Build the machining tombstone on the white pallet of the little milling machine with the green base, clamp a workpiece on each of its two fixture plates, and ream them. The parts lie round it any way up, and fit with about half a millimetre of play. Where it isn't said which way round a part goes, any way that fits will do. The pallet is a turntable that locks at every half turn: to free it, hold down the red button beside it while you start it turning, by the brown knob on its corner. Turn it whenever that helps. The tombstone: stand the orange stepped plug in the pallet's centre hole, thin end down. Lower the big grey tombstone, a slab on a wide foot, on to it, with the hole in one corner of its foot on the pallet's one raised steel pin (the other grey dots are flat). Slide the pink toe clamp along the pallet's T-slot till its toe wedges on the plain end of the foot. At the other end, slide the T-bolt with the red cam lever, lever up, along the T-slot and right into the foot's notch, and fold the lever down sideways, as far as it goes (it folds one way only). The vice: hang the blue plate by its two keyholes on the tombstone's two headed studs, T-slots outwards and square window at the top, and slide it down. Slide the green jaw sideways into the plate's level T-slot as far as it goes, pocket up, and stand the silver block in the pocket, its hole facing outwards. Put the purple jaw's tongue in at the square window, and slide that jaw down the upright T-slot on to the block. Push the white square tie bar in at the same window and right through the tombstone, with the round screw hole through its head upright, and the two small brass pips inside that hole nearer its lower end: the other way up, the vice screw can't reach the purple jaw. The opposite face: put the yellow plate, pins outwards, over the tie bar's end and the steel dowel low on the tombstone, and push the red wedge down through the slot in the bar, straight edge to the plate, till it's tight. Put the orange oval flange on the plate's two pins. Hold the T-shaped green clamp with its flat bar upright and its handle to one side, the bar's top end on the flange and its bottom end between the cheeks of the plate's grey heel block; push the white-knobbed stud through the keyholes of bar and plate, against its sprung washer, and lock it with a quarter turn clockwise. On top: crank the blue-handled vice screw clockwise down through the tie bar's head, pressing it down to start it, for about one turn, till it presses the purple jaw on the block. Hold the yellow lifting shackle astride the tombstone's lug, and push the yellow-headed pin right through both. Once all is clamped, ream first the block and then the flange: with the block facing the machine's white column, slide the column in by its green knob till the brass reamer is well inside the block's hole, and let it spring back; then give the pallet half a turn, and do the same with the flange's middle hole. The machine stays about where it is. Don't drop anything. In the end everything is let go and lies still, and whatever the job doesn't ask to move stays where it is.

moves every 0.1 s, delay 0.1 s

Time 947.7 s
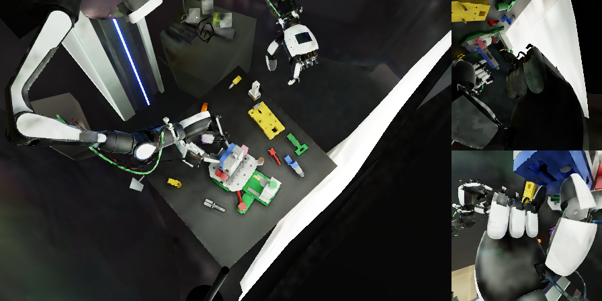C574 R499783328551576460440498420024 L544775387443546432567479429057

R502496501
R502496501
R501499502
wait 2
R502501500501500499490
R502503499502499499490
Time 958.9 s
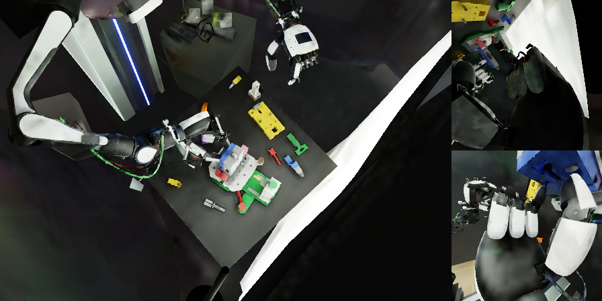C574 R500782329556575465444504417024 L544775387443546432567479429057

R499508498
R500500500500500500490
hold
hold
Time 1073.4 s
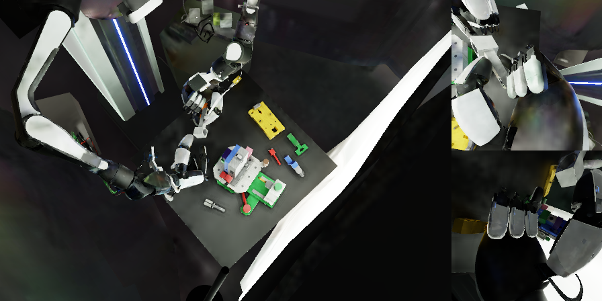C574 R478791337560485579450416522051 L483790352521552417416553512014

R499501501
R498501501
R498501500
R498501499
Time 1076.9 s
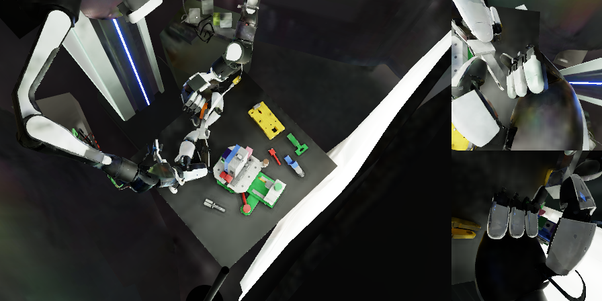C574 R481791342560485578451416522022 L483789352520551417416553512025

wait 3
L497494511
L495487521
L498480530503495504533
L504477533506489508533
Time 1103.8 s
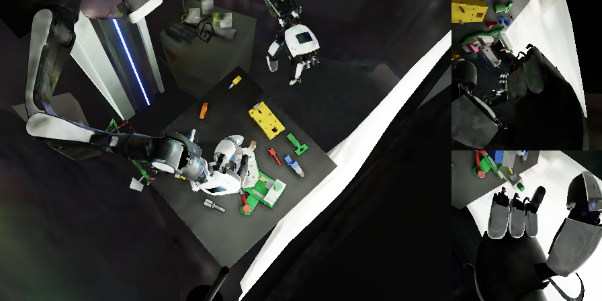C574 R511743320580517558466433566039 L545775386445546430569479431054

R508503516474483505500
R507503516474483505500
R507504516474483506500
R507505516474483507500
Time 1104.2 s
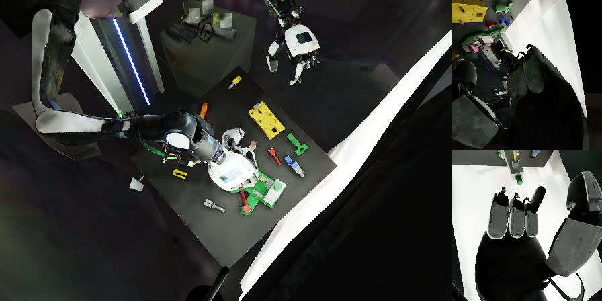C574 R513745323561549562453459578039 L545775386445546430569479431054

R507506517474483507500
R507507517474483507500
R507509517474483508500
R507512517475483509500
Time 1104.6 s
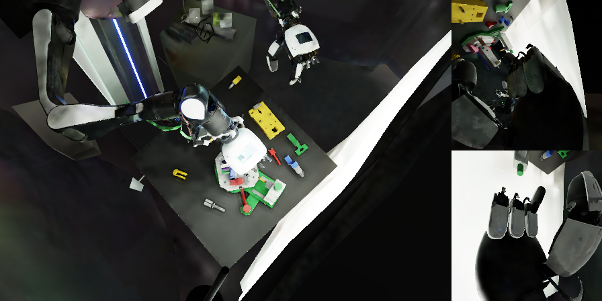C574 R515746326544573552440480578039 L545775386445546430569479431054

R507513518475483509500
R506514518475483509500
R506516517475482510500
R506517518475482510500
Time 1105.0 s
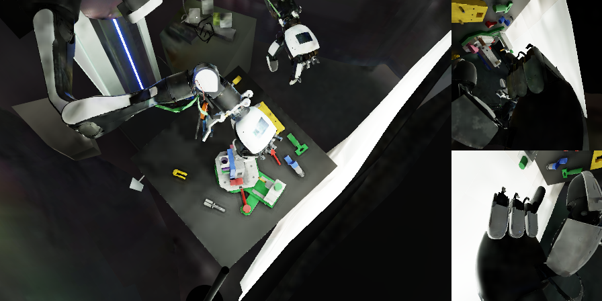C574 R517750329524592530425498567039 L545775386445546430569479431054

R506518518475483510500
R506521519475483510500
R506524519476483511500
R505527519476483512500
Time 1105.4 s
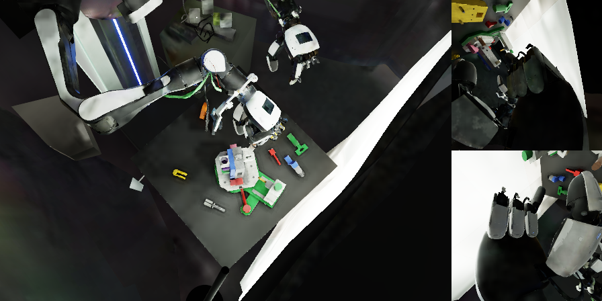C574 R519757333506600493411508545039 L545775386445546430569479431054

R505529519476483511500
R506532520476483511500
R505535520476483512500
R505540520477484513500
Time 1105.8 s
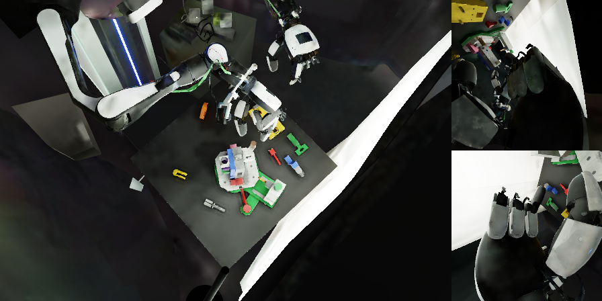C574 R521765337497593463403506524039 L545775386445546430569479431054

R505544519477484513500
R504549515478486513500
R503554512480487513500
R501548504489492510500
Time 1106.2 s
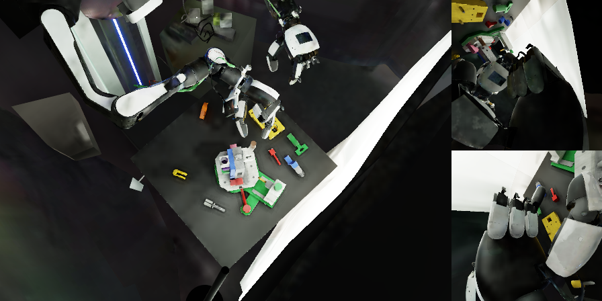C574 R523779341493574433400494504039 L545775386445546430569479431054

R499540497496497506500
R499521496
R500507496
hold
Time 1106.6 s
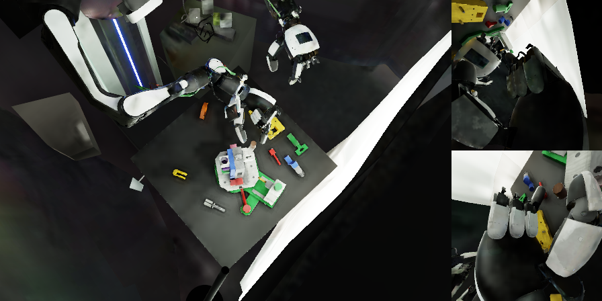C574 R523791341491569428401486500039 L545775386445546430569479431054

hold
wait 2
R500505498
R500508497501499500500
R499510497
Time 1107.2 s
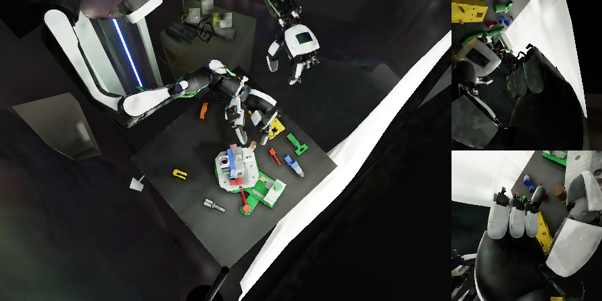C574 R523792340491569428401487500039 L545775386445546430569479431054

R498511497
R499509497
R499508497
R499508497
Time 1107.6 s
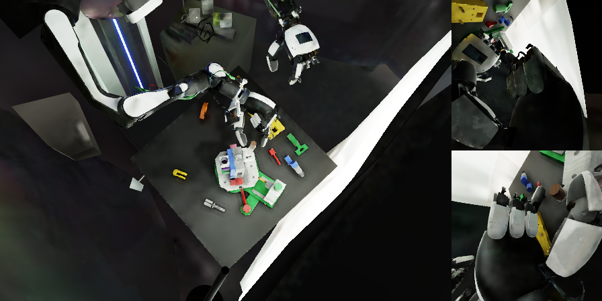C574 R523795340492569428401487499039 L545775386445546430569479431054

R499509497
R499506498500500500463
R500504500500499500463
R500502502500499500479
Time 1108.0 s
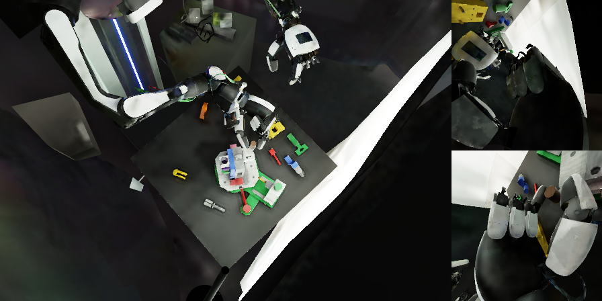C574 R523797338492569428401488499014 L545775386445546430569479431054

R500501501500499500490
R500501501500499500490
R500501501500500500490
hold
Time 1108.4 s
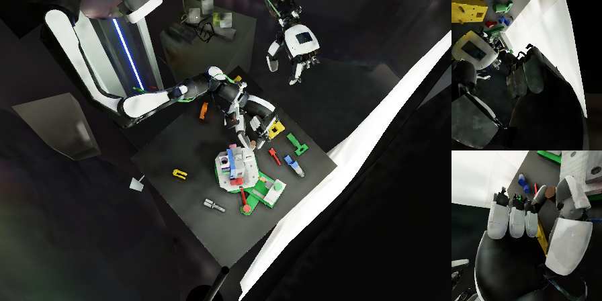C574 R523797338492569428401488499014 L545775386445546430569479431054

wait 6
R497501503500498500490
R494501505500496500490
R490501505500495501490
R487501505501494501490
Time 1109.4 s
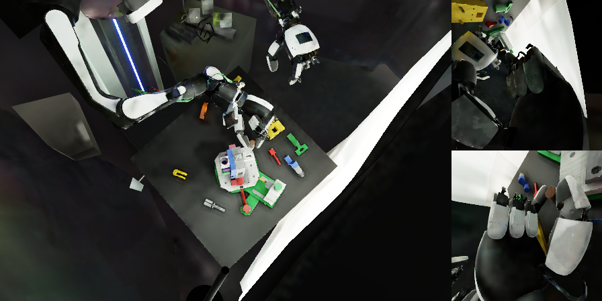C574 R522797339494568427401488497014 L545775386445546430569479431054

R484500506501493500490
R481500506500492500490
R478500504500491500490
R476501503501490501490
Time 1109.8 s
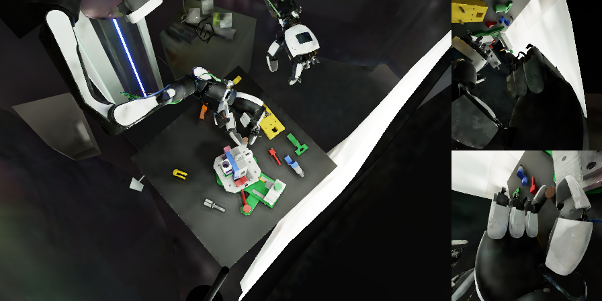C574 R515797341502568427402488486014 L545775386445546430569479431054

R476501500501490501490
R476500498501490501490
R476500496500492501490
R476500494500493501490
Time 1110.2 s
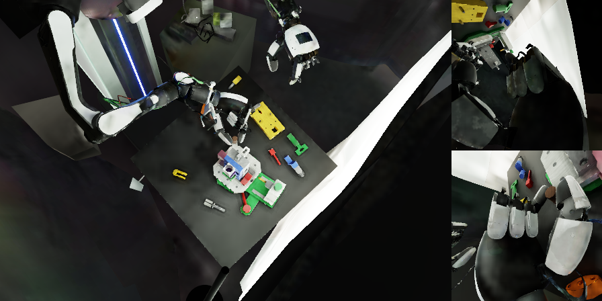C574 R508797342511568428404488475014 L545775386445546430569479431054

R477500492500496501490
R476500490
R478500488500501501490
R479500486500503501490
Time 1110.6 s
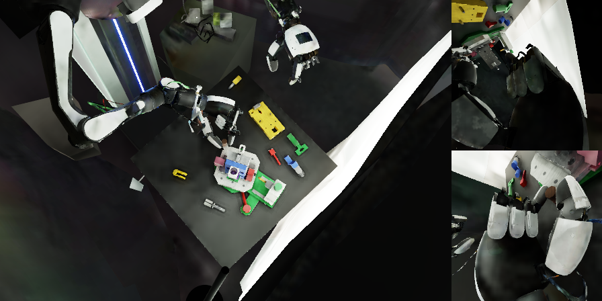C574 R499797338513568428405488471014 L545775386445546430569479431054

R481500485500504500490
R482500483500505500490
R483500481500504499490
R484500479501503497490
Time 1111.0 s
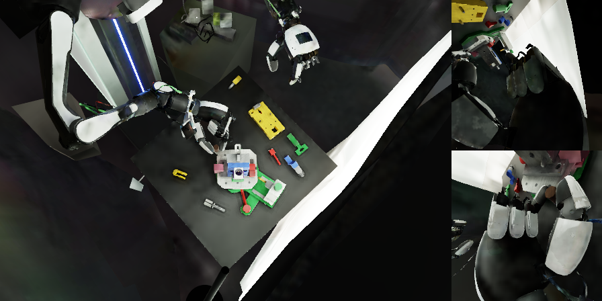C574 R493797334512568428404490475014 L545775386445546430569479431054

R486500477502503495490
R487500476501503494490
R490500481500503496490
R492500482500504496490
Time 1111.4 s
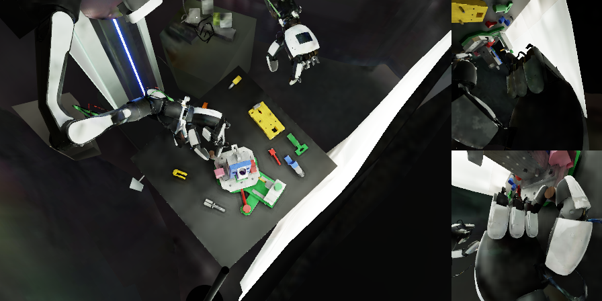C574 R491797329516570430403497475014 L545775386445546430569479431054

R493500482501504494490
R494500482500504494490
R495500483499504496491
R497500485500504497491
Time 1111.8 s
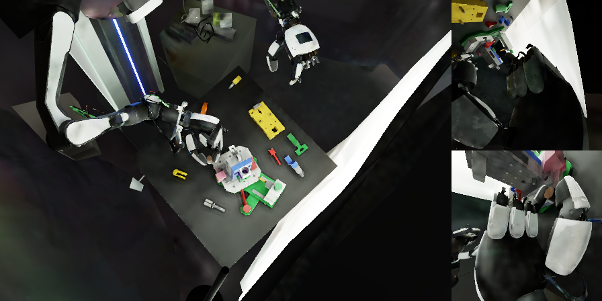C574 R489797324519569431402506479013 L545775386445546430569479431054

R498500487500504497491
R498499488500504498491
R499499489500504498491
R499499492500503498491
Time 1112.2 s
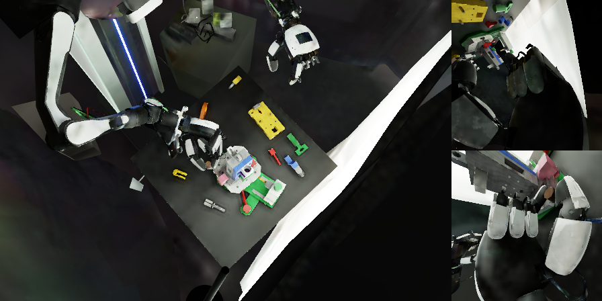C574 R488797321519569430402508482013 L545775386445546430569479431054

R500499493500503499491
R500499496
R499499496
R499499497
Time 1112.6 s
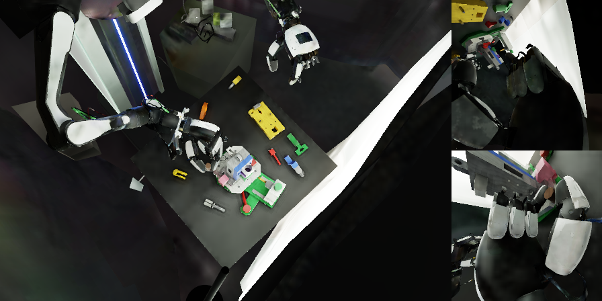C574 R488797320518569430402509484013 L545775386445546430569479431054

R500499497
R500499497
R499500497
hold
hold
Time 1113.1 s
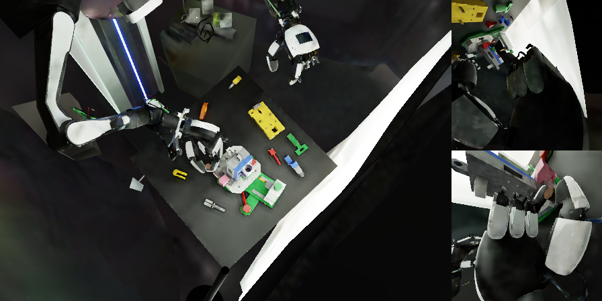C574 R488797319517569430402509485013 L545775386445546430569479431054

R500500497500501499491
R501500495500502498491
R501500495
R501500496500502499491
R501500496
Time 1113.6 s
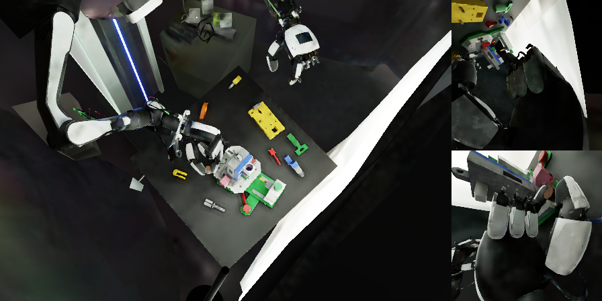C574 R488797317517569429401511487013 L545775386445546430569479431054

R501500496500501499491
R501500497500498499491
R501500497500496499491
R501500497500495500491
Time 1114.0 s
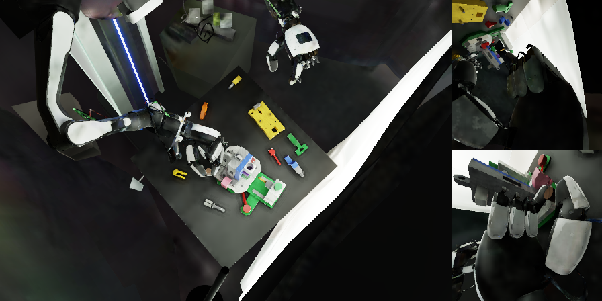C574 R488797316517569430402512487013 L545775386445546430569479431054

R500500496500495500491
R500500498500497500491
hold
hold
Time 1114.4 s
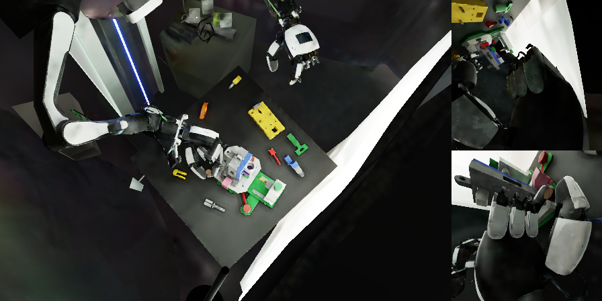C574 R489797315521569431402513483013 L545775386445546430569479431054

hold
R498500500
R495502500500500501491
R493503500
R492503499501501501491
R489504498
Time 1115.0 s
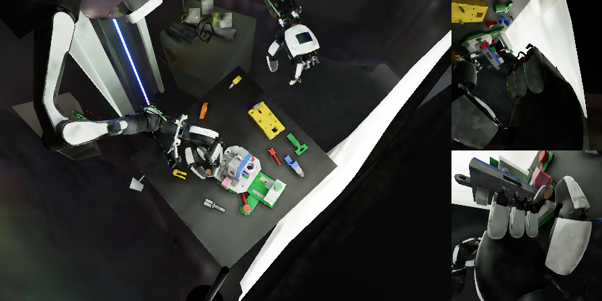C574 R489797315522569431403513482013 L545775386445546430569479431054

R489505497
R487506497501503502491
R485506497501504502491
R485506497501504502491
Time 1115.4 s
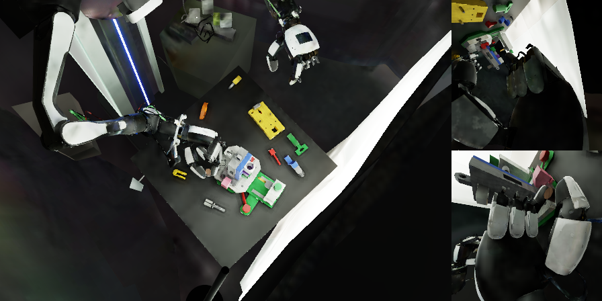C574 R488797315522569432403513481013 L545775386445546430569479431054

R484507496501504502491
R482508495501504503491
R483508495501504503491
R481509494501504503491
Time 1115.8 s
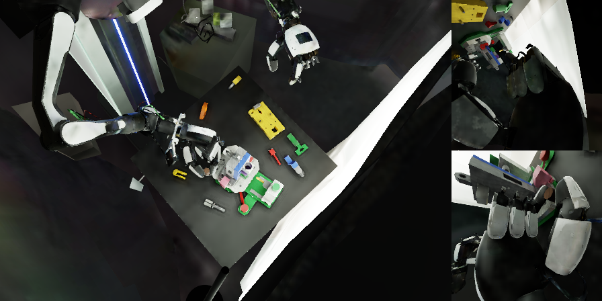C574 R487797316522569432403513481013 L545775386445546430569479431054

R480510493501504503491
R481510493502505503491
R482510493502505503491
R484510493501505503491
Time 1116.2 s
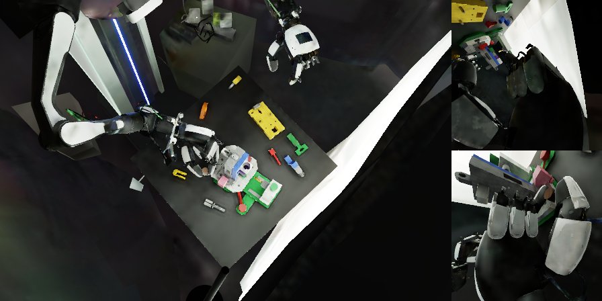C574 R486797316523569432403513481013 L545775386445546430569479431054

R484510493501504503491
R484510493501504503491
R484510493502505504491
R485510493502505504491
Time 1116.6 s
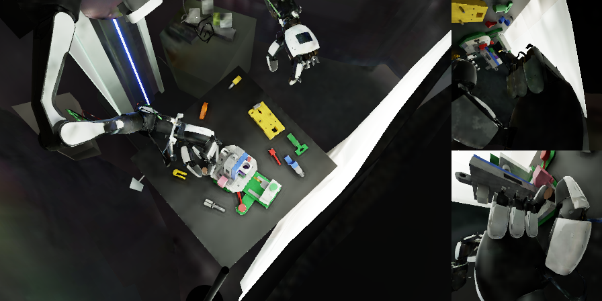C574 R486797316523569432403513481013 L545775386445546430569479431054

R485510493502505504491
R485510493501504503491
R485510493501504503491
R489508494501503503491
R492506495501503502491
R493505496501502502491
R496504497
R498503498501501501491
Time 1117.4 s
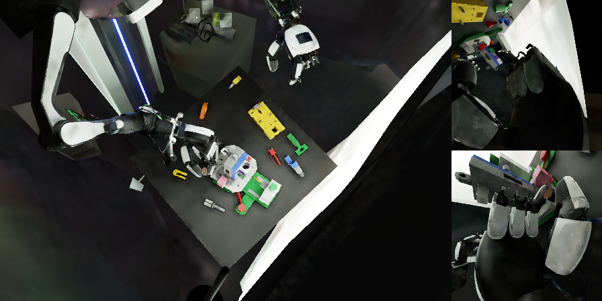C574 R485797316522569432403513481013 L545775386445546430569479431054

R500501499
R501500500500500500491
R500500500500500500524
R500500501500500500524
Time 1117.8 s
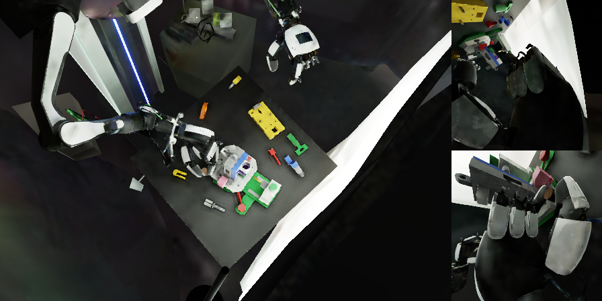C574 R486797316522570432403513482013 L545775386445546430569479431054

R500500500500500500517
R500500501500500500512
R500500501500499500508
R501500501500499500507
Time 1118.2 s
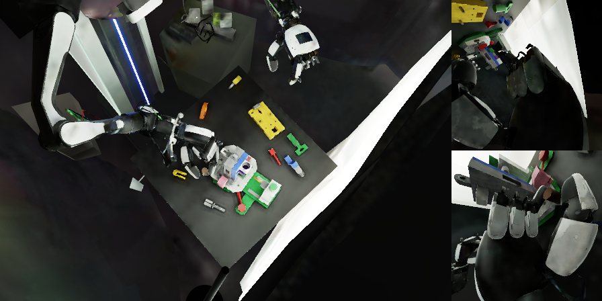C574 R485797316522570432402513483025 L545775386445546430569479431055

R500500500500500500506
R500499500499500500505
R500499500499500500505
R500500500500500500505
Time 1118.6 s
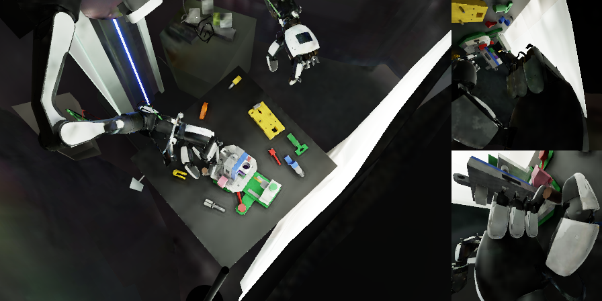C574 R485797316522570432402513482026 L545775386445546430569479431055

hold
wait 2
R498489506 L498505495500505498526
R496478511 L496509489499510496526
R489466514508502500531 L495510486499516492520
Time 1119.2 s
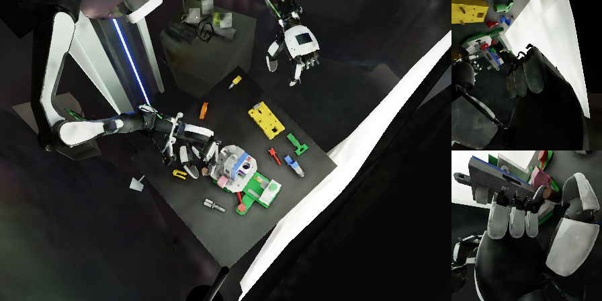C574 R485796317520570432402511482027 L545776386443548433566477428064

R481458512514506500531 L495511486499519490512
R474462503520511501523 L496509485498522486507
R470470497523514503514 L497509484498525484505
R469476492525515502509 L496508483498526483500
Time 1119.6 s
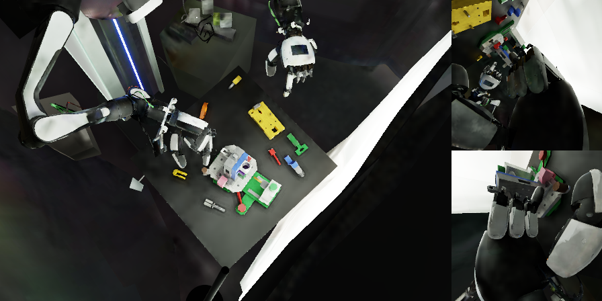C574 R477785321512584447401511495050 L542780381435557450539468413076

R471478491525516500507 L498508483498526482500
R472481489524517498506 L497508483498526483500
R474483488523518496505 L497508482497525482500
R475484489523519494500 L496508482498525481500
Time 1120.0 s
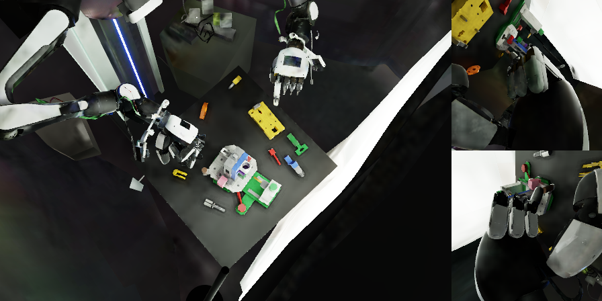C574 R466780320502598479402507521054 L540783375436572473497462408076

R476485489523519493500 L495508481499525482500
R477486490523518491500 L495508480500525482500
R478486490523519490500 L495508480501525481500
R477487489522520489500 L493510480503525481500
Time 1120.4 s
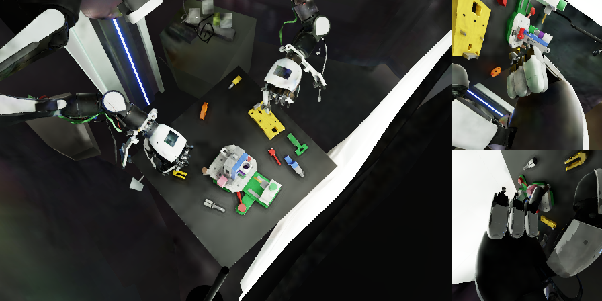C574 R458776319510599512411503545054 L539786369451587493456469416076

R477487488522520488500 L492511479505525481500
R476488487521520488500 L492516480507523483500
R475487488521521487500 L491520482509520484500
R475487489518520488500 L492526488507513490500
